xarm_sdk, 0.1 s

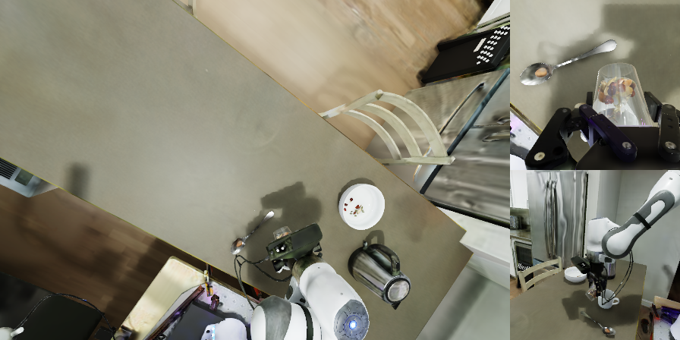R 440 92 114, -3 -1 -100, 82 -57 -1, 69. Camera 576 465 771, -1 -24 -97, 57 -80 19
arm.set_servo_cartesian([439.9, 91.6, 113.8, -179.2, 1.5, 55.0])
arm.set_gripper_position(662)

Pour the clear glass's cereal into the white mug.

arm.set_servo_cartesian([439.8, 88.1, 116.8, -179.9, -8.2, 54.9])
arm.set_gripper_position(275)
